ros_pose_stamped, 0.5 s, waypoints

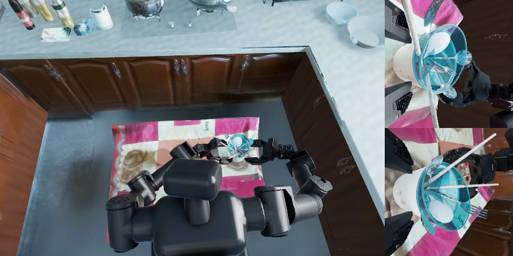R 398 -310 66, 28 82 -50, 95 -32 1, 72. L 406 -225 72, 13 -85 -51, -99 -15 0, 71. Camera -87 8 1336, 47 -2 -88, -8 -100 -2
right_pose: {position: {x: 0.3981, y: -0.3099, z: 0.0659}, orientation: {x: -0.701, y: -0.509, z: -0.407, w: 0.288}}
right_gripper: {position: 0.0722}
left_pose: {position: {x: 0.4056, y: -0.2253, z: 0.0721}, orientation: {x: 0.658, y: -0.567, z: 0.376, w: 0.322}}
left_gripper: {position: 0.0713}

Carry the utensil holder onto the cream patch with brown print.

right_pose: {position: {x: 0.3814, y: -0.3601, z: 0.1068}, orientation: {x: -0.701, y: -0.509, z: -0.407, w: 0.289}}
right_gripper: {position: 0.0824}
left_pose: {position: {x: 0.3974, y: -0.1752, z: 0.1130}, orientation: {x: 0.657, y: -0.567, z: 0.374, w: 0.327}}
left_gripper: {position: 0.0824}
